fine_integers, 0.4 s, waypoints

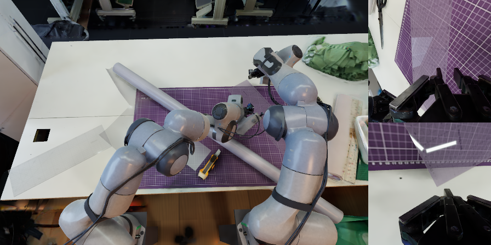R 808 -390 56, 31 32 -90, -12 95 29, 0. L 549 -332 58, 34 -60 -72, -39 61 -69, 29. Camera 8 32 1056, 45 -1 -89, -3 -100 0
80785,-38974,5579,-1023,27741,4443,0,54873,-33232,5829,-7506,26588,-10771,2881

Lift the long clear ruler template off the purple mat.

81533,-38746,6037,-847,27490,4772,0,56311,-34734,5720,-6989,26317,-11211,2841
